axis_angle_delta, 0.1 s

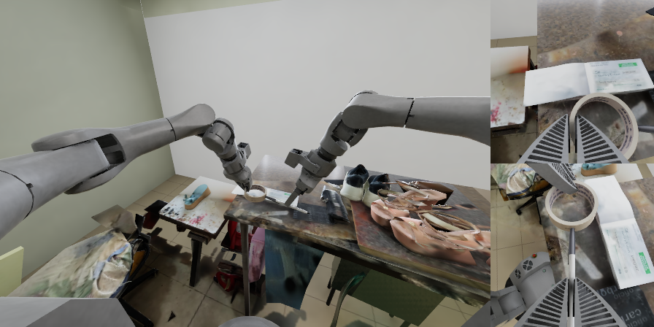R 320 -142 105, 21 31 -93, 83 -55 0, 6. L 422 17 99, 44 -24 -87, -48 -88 0, 9. Base. Camera -225 23 551, 89 0 -46, 0 -100 0

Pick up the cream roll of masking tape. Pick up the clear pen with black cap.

right position: 1.3 -1.1 0.1; rotation: 0.31 -0.17 -0.94 1.6; gripper: 0.0
left position: 0.0 0.0 0.0; gripper: 0.0
base: 0.0 0.0 0.0
